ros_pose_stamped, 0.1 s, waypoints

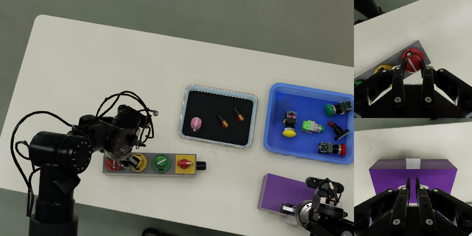R 252 -317 107, 13 -1 -99, 8 100 0, 12. L 301 224 106, -17 18 -97, 36 92 11, 32. Camera 135 9 1374, 25 4 -97, 18 -98 0
right_pose: {position: {x: 0.2524, y: -0.3174, z: 0.1071}, orientation: {x: 0.038, y: 0.997, z: -0.001, w: 0.066}}
right_gripper: {position: 0.0120}
left_pose: {position: {x: 0.3010, y: 0.2239, z: 0.1057}, orientation: {x: -0.179, y: -0.976, z: -0.075, w: 0.102}}
left_gripper: {position: 0.0320}

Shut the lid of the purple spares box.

right_pose: {position: {x: 0.2525, y: -0.3174, z: 0.1076}, orientation: {x: 0.037, y: 0.997, z: -0.002, w: 0.067}}
right_gripper: {position: 0.0117}
left_pose: {position: {x: 0.2996, y: 0.2280, z: 0.1002}, orientation: {x: -0.182, y: -0.979, z: -0.022, w: 0.086}}
left_gripper: {position: 0.0197}
